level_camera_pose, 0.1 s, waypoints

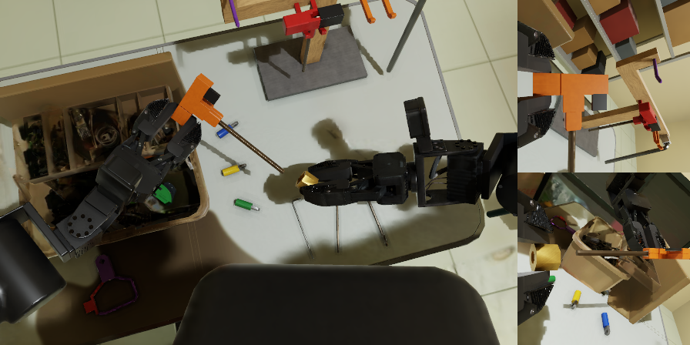R 87 673 141, -94 33 0, 24 68 70, 31. L -131 623 248, 47 30 83, 79 28 -55, 26. Camera 780, 0 97 23, 100 0 0
R522668285406533500524568570031 L467656312547530583579528445026

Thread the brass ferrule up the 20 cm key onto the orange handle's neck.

R520668285405530502523569569000 L467656312547530583579527445001
